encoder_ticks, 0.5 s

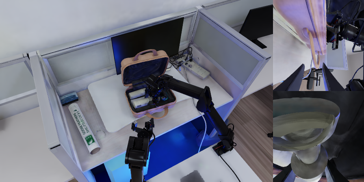R joints 30 135 130 -62 -13 127, 458 9 55, 18 38 -91, -98 11 -15, 48. L joints -33 95 17 72 11 -86, 303 55 60, 69 -71 -14, 10 -10 99, 37. Camera -192 401 1092, 57 -28 -77, -44 -90 0
2391,3586,3527,1347,1899,3494,48,1669,3127,2241,2865,2176,1072,37

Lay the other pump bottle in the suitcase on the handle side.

2393,3592,3510,1347,1892,3495,63,1669,3127,2241,2865,2176,1072,36
